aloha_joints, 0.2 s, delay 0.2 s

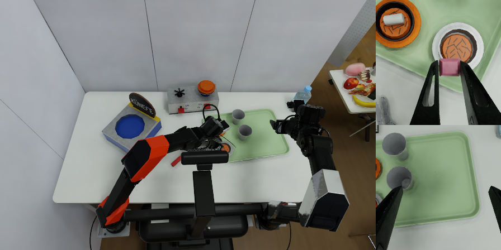R joints -8 76 -69 32 7 -5, 300 -352 227, 76 0 -65, 0 -100 0, 89. L joints -59 122 -100 23 3 0, 281 -107 100, 36 -54 -76, -83 -55 0, 21. Camera -169 40 955, 53 -2 -85, -1 -100 1
[-1.034, 2.134, -1.739, 0.410, 0.057, 0.006, 0.23, -0.146, 1.329, -1.208, 0.562, 0.130, -0.092, 0.94]

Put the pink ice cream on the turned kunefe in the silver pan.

[-1.058, 2.206, -1.844, 0.453, 0.051, 0.013, 0.20, -0.146, 1.329, -1.208, 0.562, 0.130, -0.092, 0.94]
